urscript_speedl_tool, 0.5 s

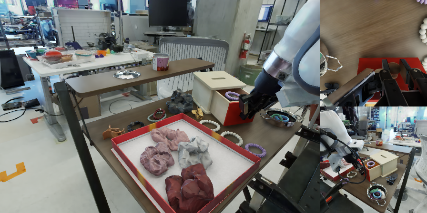R 288 282 510, -11 94 33, -95 0 -31, 23. Camera 336, 2 46 89, 100 -4 0

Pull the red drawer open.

speedl(in_tool([0.001, -0.001, 0.000, 0.00, -0.01, 0.00]), a=5)
rq_move(255)
